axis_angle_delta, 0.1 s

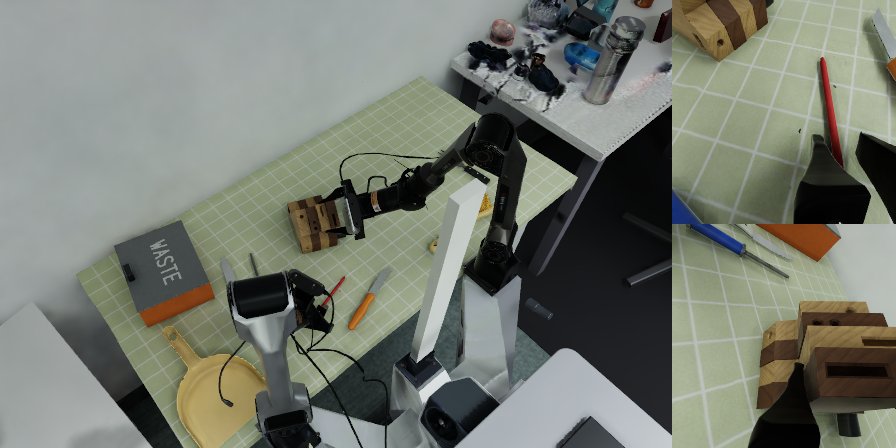R 331 -74 92, 63 57 -53, 76 -31 57, 64. L 184 78 25, 21 -68 -70, -96 -29 -1, 30. Camera -321 443 1147, 47 -39 -79, -64 -77 0

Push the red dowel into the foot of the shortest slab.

right gripper: 5.3
left position: -0.4 0.2 -1.4; rotation: 0.33 0.88 0.35 1.1; gripper: 3.0
